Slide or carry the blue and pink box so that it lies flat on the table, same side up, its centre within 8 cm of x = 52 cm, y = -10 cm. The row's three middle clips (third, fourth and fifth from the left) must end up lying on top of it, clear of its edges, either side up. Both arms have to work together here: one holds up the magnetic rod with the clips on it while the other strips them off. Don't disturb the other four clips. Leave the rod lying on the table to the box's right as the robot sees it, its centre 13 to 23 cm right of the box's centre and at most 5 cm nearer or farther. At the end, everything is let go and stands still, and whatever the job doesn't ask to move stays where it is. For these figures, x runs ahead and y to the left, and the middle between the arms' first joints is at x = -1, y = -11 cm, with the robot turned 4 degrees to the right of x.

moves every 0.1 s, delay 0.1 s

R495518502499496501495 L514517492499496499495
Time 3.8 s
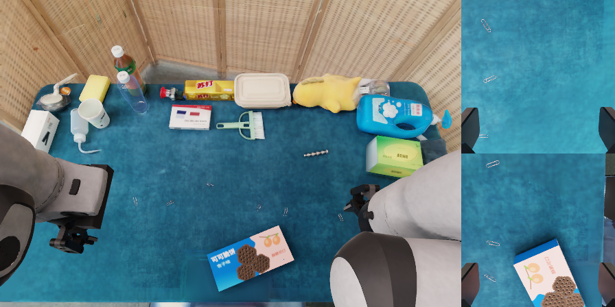C568 R557636263500600498495498400085e550550146 L434637272502600496496497400085e426551156

R491536504498493501495 L527533483499493499495
R486553505497489502489 L540549475499490498490
R483566506496487503494 L547559469498488498495
R482571506495486503489 L548562466498488498491
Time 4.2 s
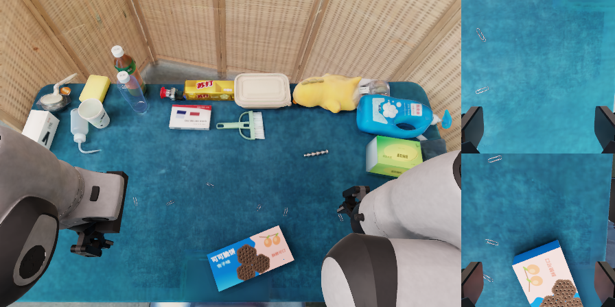C568 R555643264500600498501498400077e551549149 L441645269504600495502495400077e426551156

R481571507495486504495 L547560466499487498495
R481569507495486504489 L545558467499487498489
R481568507495487504495 L545558468499487498494
R482567507495487504490 L545559469498487498490
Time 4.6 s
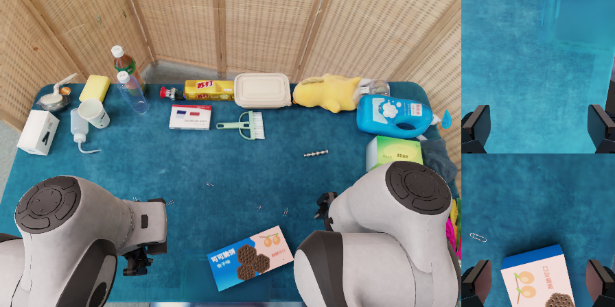C568 R550661266499600494515494401066e553545163 L455661260507600495514494401067e425550157

R482567506496487504495 L545561469497487498495
R483562505496488504491 L544561470496488498491
R485557504496489504500 L543561471495488499495
R488548504496491503494 L537554475494490499493
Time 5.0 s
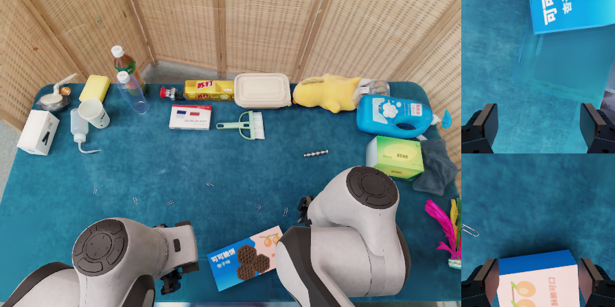C568 R546678267498600491527492404056e553542180 L468676252511599497526495404057e425548163

R490540504497493503500 L530549478495491500500
R492529505498495503500 L521539482495493500500
R493521506499496502500 L515530487496495500500
R495513505499498502500 L510519491497496500500
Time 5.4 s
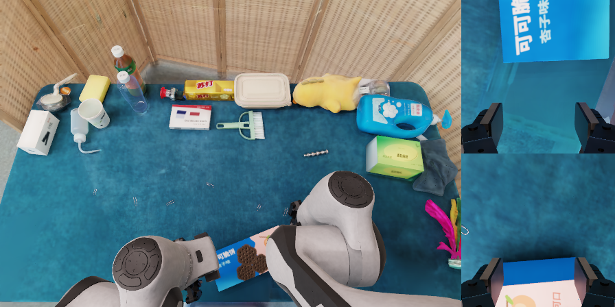C568 R543689267497599488533490406052e552543193 L476688246512599496533492406052e431544177

R496508505 L508511495497497500500
R497506504 L506507497
R497505503 L506505498
R498506502 L505505498
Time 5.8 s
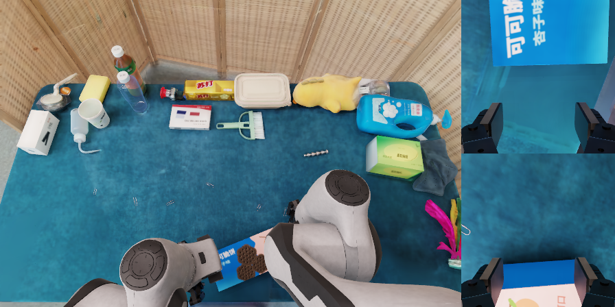C568 R543690268497599488534490407052e551543195 L477690245512599495534491406052e433543181

R498506502 L505506497
R498506502 L504506497
R499505502 L504505497
R499503502 L503504499
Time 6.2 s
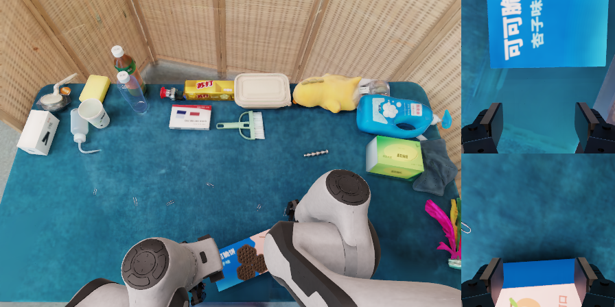C568 R543691268496599487535490407052e551544196 L478691245512599494535490407052e433543182

L502502500
hold
hold
L499498501
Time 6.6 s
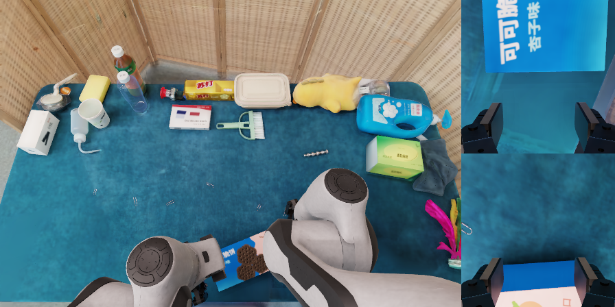C568 R542692269495599487535489407052e551544198 L479692244512599492536489407052e434543185

R500498499 L499498500
R500498499 L499498500
R500498499 L499498500
R500499499 L498498500
R500499499 L498498500
R500499499 L498498500
R500499499 L498498500
R500499499 L498498500
R500499499 L498498500
R500499499 L498498500
R500499499 L498498500
R500499499 L498499499
R500499499 L498500499
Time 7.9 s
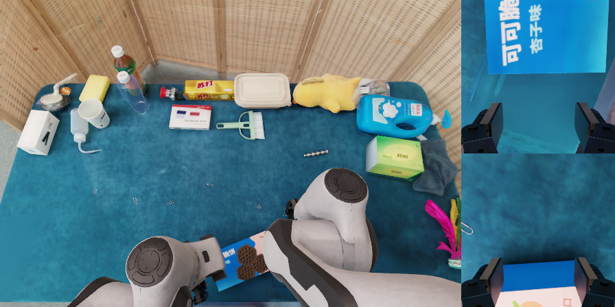C568 R542692269495599487535489407052e551544198 L479691245512599493536489407052e434543184

R500499499 L498500498
R500499499
R500499499
R500499499
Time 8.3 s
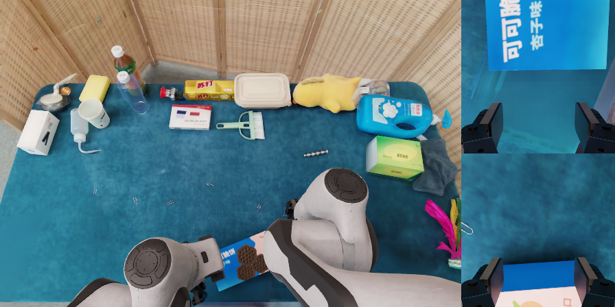C568 R542692269495599487535489407052e551544198 L478691245512599494536490407052e434543184

R500499498
R500499498
R501500498
R500500498
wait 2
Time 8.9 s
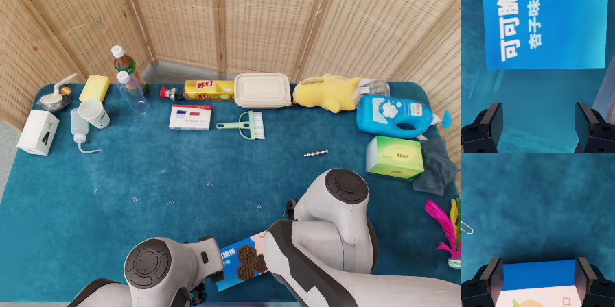C568 R542692269495599487535490407052e551544198 L478691244512599493535489407052e434543184

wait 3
R500511499 L501512501
R500523498 L502523501500501500500
R499533498 L504533502
R498541498499501500500 L504543502
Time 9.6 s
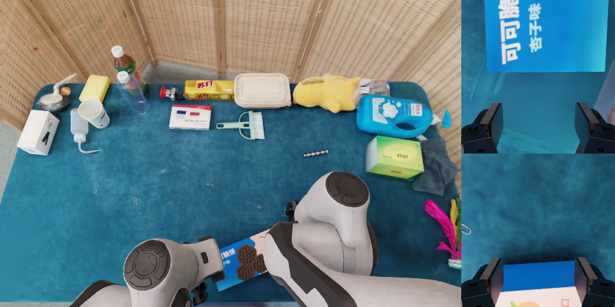C568 R542693268495599488535491407052e551544198 L479692245513599494536490407052e435543185

R492536498 L508539503498502502500
R487528498 L513531506498502502500
R482519498 L519522510
R479512499 L522514512
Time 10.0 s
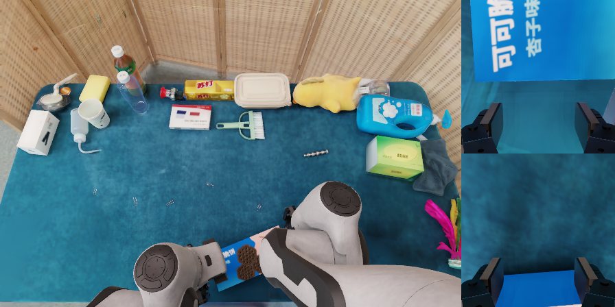C568 R541700266495599488534490406052e550545204 L480699244512599494535490407052e440543197

R482508500 L518511511
R485507500 L514510509
R487501502 L510503510
R487496505 L509497513
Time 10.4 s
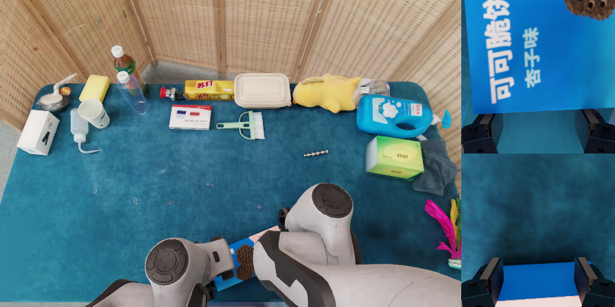C568 R538701265495599488535491407052e549546205 L484700245512599494534490407052e442544201

R486487511 L506489520
R484478518 L505480526500501500500
R481479532499505499500 L499480545500504499500
R478483543499507499500 L495482561501506499500
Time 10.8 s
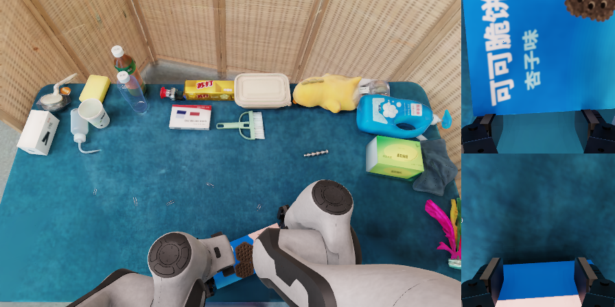C568 R538698268494599489535491407052e549545205 L483699248511599492534489406052e441544201

R477490552498509498500 L492488574501508498500
R475498555497509498500 L491494580501509499500
R474506558496509498500 L491500582500510499500
R474512559495509498500 L492507582499511499500
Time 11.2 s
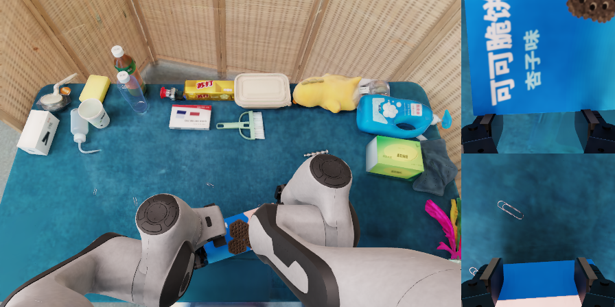C568 R534691281493599492527494404052e549546206 L478693265511599493528490405052e438544203

R475516559495509498500 L492512582499511499500
R475517560495510498500 L493515582499511500500
R474516560495510498500 L493516582498511500500
R474514560495510498500 L493515582498512500500
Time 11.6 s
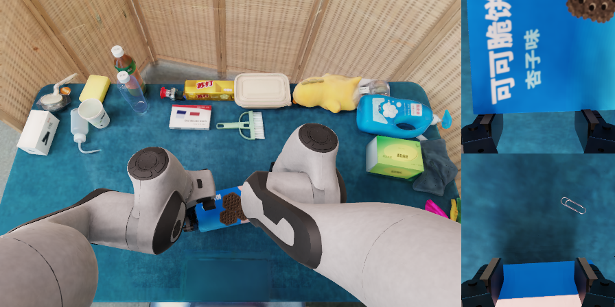C568 R530692297491599492518494402052e547550216 L473691286511599493520491402052e437546215

R473513561495510498500 L493515583499512500500
R473512562496510498500 L493514583499512500500
R473512562496510498500 L493515582499511500500
R473512562496510498500 L494515581499511500500
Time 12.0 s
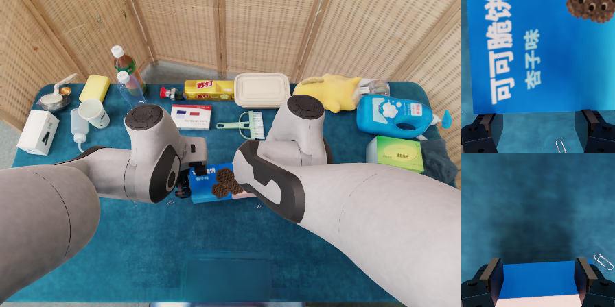C568 R525692312490599492509493401052e545556227 L467691307510599491511490401052e437551228

R475517556496509498500 L496520574499510500500
R476521551497508498500 L498524566499509500500
R479529540497506498500 L501533550499507500500
R482536530497504498500 L504539536499505500500
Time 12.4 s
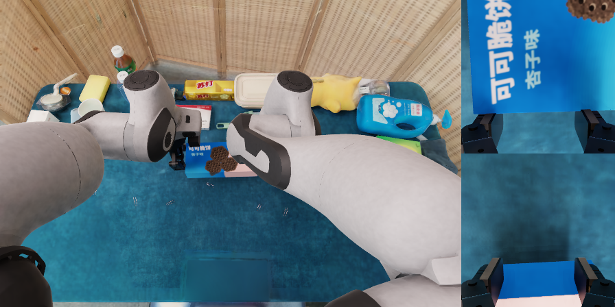C568 R521693327489599492502492400052e543563235 L463692326509599490503490401052e437558240

R484535521497503498500 L506538524499504500500
R485531516497502498500 L507534517499503500500
R486522513498502498500 L508525514
R486514511498502498500 L508517512
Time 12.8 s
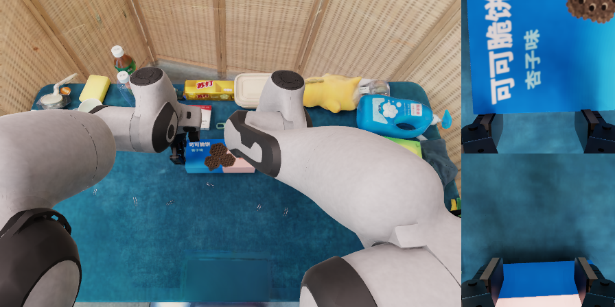C568 R520700331490599491501491400052e542569241 L462700331509599488502488401052e437564247

R494509510 L500511511502503499500
R503507508499502498500 L490508510502503499500
R511503507498502498500 L483502509
R518500506498502498500 L477496508
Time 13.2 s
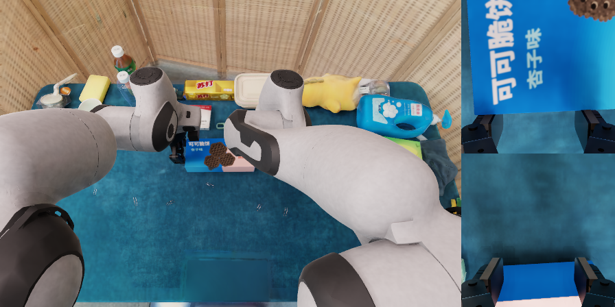C568 R520701332490599491501491400052e542570242 L461700332509599489501489401052e437565248

R523487505498501498500 L475476506
R526474503498501498500 L474457503501501498500
R539476502500497494500 L464450490501501489494
R551482501501494491500 L455450479502500480494
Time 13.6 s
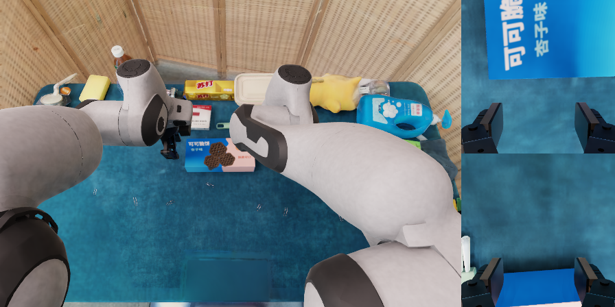C568 R524696334490599492499492400052e544568241 L456693334510599490500490401052e434562245

R565497498503490487491 L441459465503500471489
R574510494503488485491 L429468454504499467494
R576518493504488485488 L425474449505498465489
R574521494505488485500 L428476449505498464493
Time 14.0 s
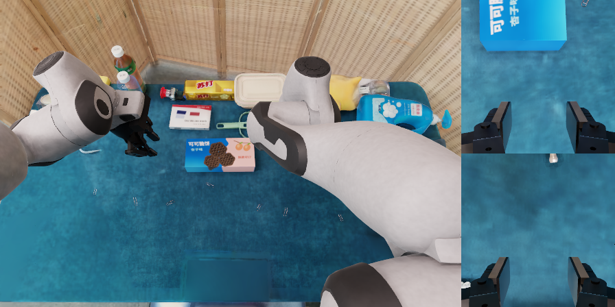C568 R541692335501600496507496400043e546565238 L441678326539592493498493400040e424554233

R563518495504489487494 L437478455505498466490
R553515496504490489500 L445480462505499469495
R537511497503492492500 L459487474504499477494
R527509498502494494500 L471494484503499483500
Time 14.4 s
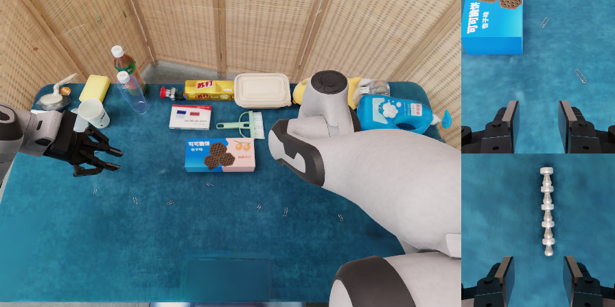C568 R559696335512599502516500401037e548565238 L422668312569572498499498400029e415550225

R517507498501496495500 L485501494501500491500
R511506498500497496500 L494506501500500495500
R508505498500498497500 L497509504
R507505498499498497500 L496510505
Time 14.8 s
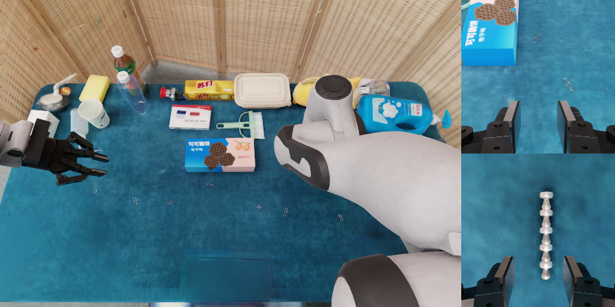C568 R563697334515599504519501402037e549565238 L418665308576565499499500400028e412550224

R507505498499498497500 L495511504
R507505498 L495511504
R506505498 L495511504
R505505498 L495510504
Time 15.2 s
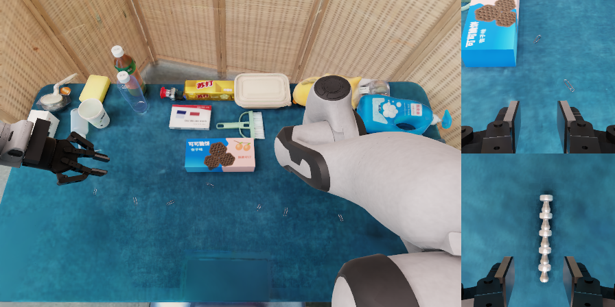C568 R564697334516599504521500402037e549565238 L418666309577564499499500400028e412551224

R503504500 L496507503
R502503501 L496503502
R500503502 L497499500
R500503502 L499497499
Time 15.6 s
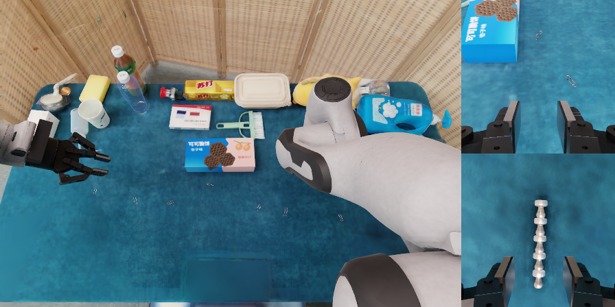C568 R565697333517598503522499402037e549565238 L417669310577564499499499400028e410552227

R499503502 L500496498
R499503502 L502497498
R499502502 L502497498
R499501502 L502497498
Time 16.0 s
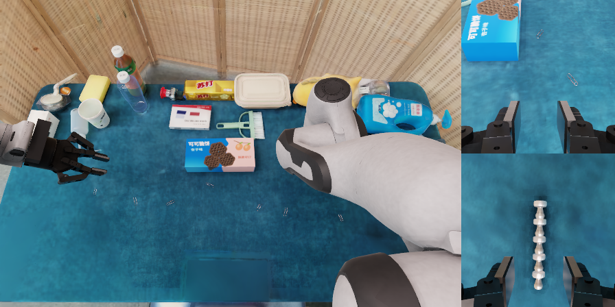C568 R565698333517598503521499402037e549565238 L416669310577564499499499400028e410553227

R499500502 L502497498
R499500502 L501497498
R499499502 L501497497
R499499502 L501498497
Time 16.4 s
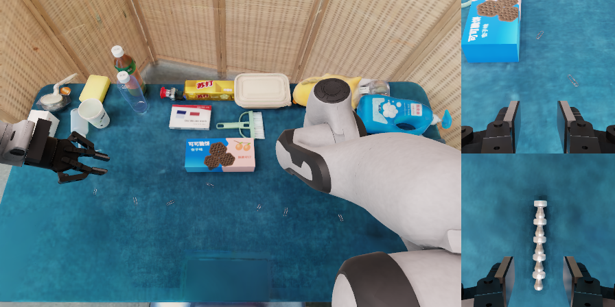C568 R565698333517598503521500402037e549565239 L416668310577564499499500400028e410552227

R499499502 L501500497
R499500502 L501501497
L501501497
hold
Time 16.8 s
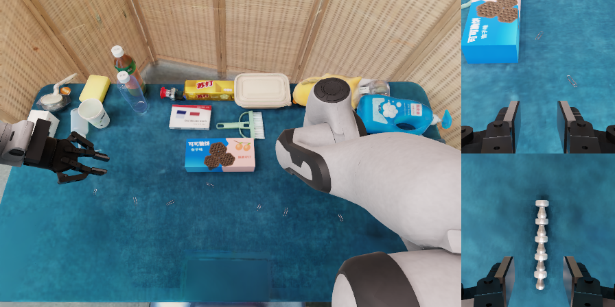C568 R565698334517598504521500402037e549565239 L417668310577564499499500400028e410552226

hold
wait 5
R500505499500501500500
R499511498
R499514498
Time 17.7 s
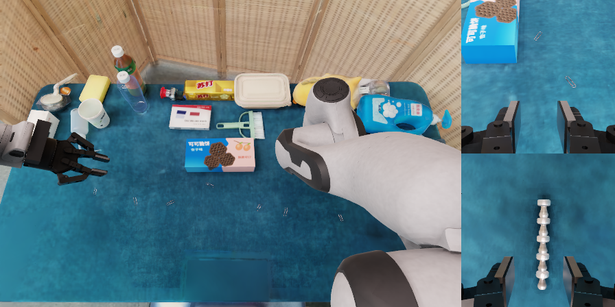C568 R565698334517598503520500402037e549566239 L417668309577564499499500400028e410552226

R499513499
R498512500501501501494
R498510501501501501494
R498509501501501501495
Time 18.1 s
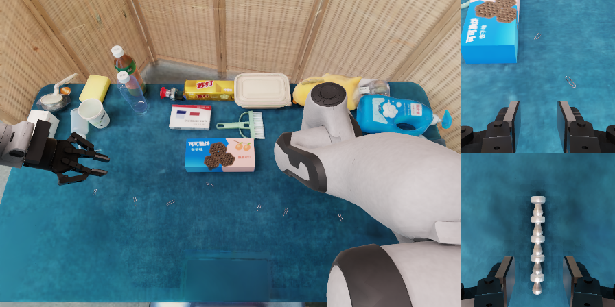C568 R564702333518598502519499402034e549567241 L417668309577564499499500400028e410552226

R498509501
R498510501
R499508502
R499505502
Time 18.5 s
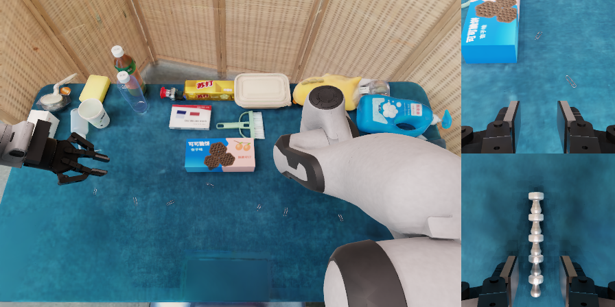C568 R564705333517598502519499402031e549568242 L417668309577564499499500400028e410552226

R499503502
R499501502
R499500502
R499500502
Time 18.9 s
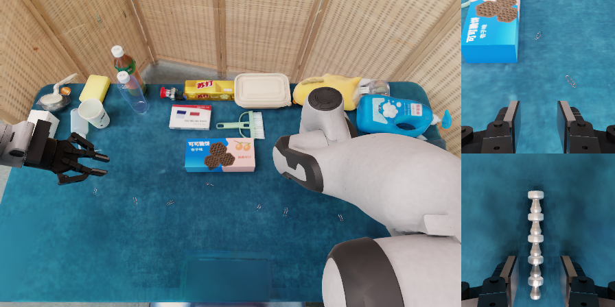C568 R564706333517598502519499402031e549569242 L417668309577564499499499400028e410552226

hold
hold
hold
R500501499500501500469
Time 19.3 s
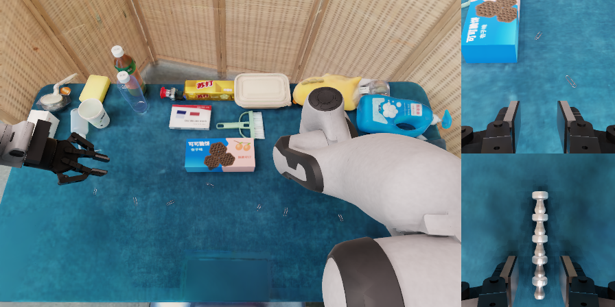C568 R564706333517598503519500402031e549569242 L417668309577564499499499400028e410552226

R499501499500501500469
R499500499500500500471
R499501499500500500485
R493486494500500500489
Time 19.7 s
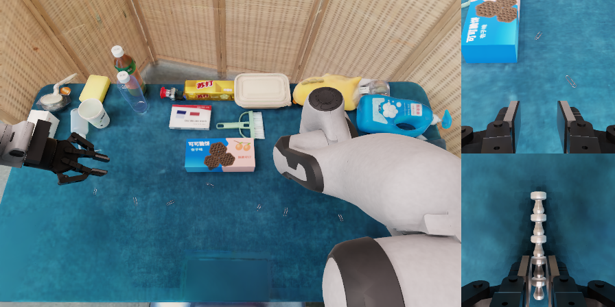C568 R564706333517598503518500402012e549569242 L417668309577564499499499400028e410552226

R486471489500500500489
R480459483500498500489
R475448476500496500490
R473450462498487501490
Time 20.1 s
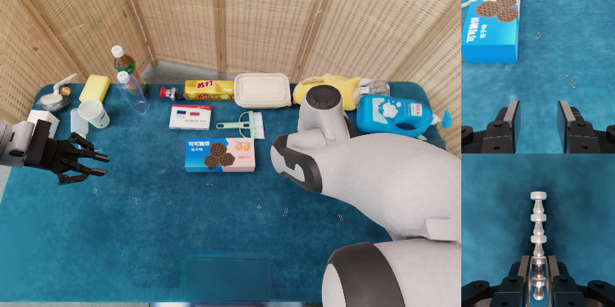C568 R561702334517598505519501402012e548567240 L417668309577564499499499400028e410552226

R474456452497478501490
R477469441496464501490
R480480435496454501490
R483487434496448501490
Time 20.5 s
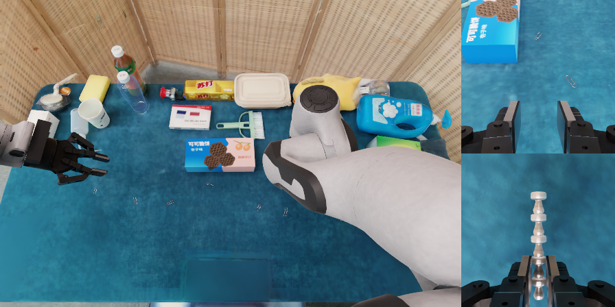C568 R552692325513599506540501408012e548558230 L417668309577564499499499400028e410552226

R487491436497446502490
R490491440498445501490
R492490444498445501490
R492489448497445501490
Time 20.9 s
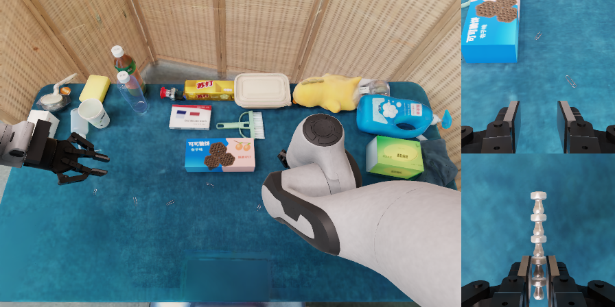C568 R546692310507599508581499441012e550552221 L417668309577564499499499400028e410552226

R492489452497446501490
R492489457497446500490
R492490461497446500490
R492491465497446499490
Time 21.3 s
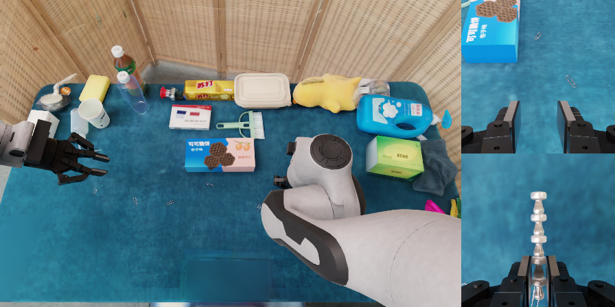C568 R543692299501600506600499492012e552549214 L417668309577564499499499400028e410552226

R491492468496445499490
R488495470496449499490
R486498471496453499490
R482504470496462498490
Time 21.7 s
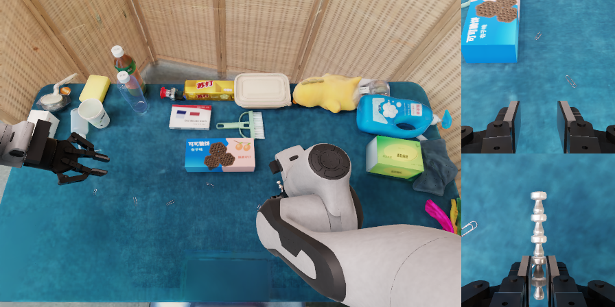C568 R539692293499600504590500544012e551548211 L417668309577564499499499400028e410552226

R479509469497469498490
R479510471497476498490
R481511475498480498490
R487509482499484498490
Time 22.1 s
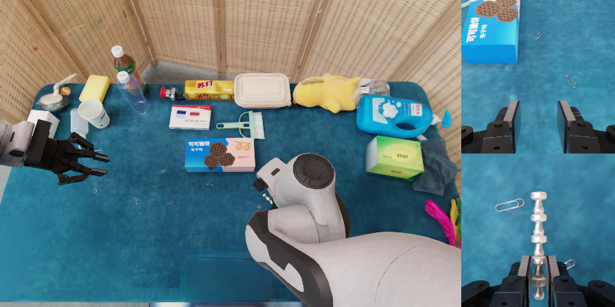C568 R532695286498600500574501567012e550547211 L417668309577564499499499400028e410552226

R492508487500488498490
R498506491500491499490
R501504493500493499490
R502503494500494499490
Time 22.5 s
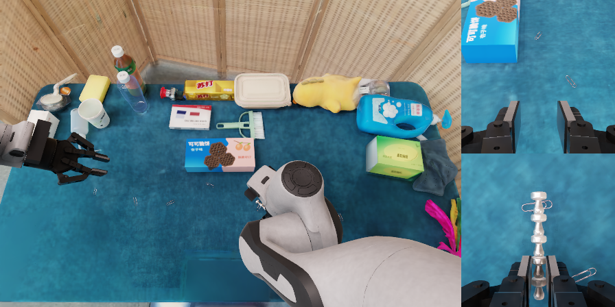C568 R528696284499600500568501573012e549548211 L417668309577564499499499400028e410552226

R503502495500495499490
R503502495500496499490
R503502495500496499490
R503502495500496499490
